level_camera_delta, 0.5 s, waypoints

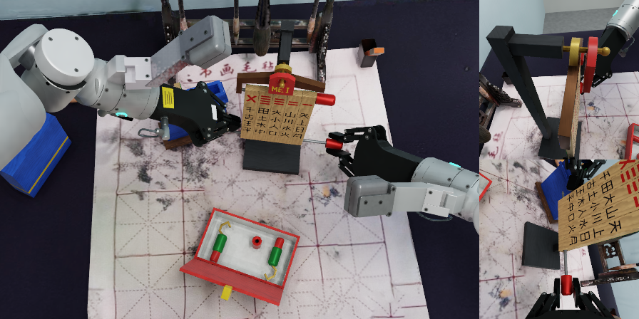R 141 711 347, -66 48 58, 10 -70 70, 15. L -8 681 365, 76 64 8, 11 0 -99, 0. Camera 808, 0 91 41, 100 0 0

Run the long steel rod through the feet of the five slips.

R485499502500500500485 L500500500500500500500
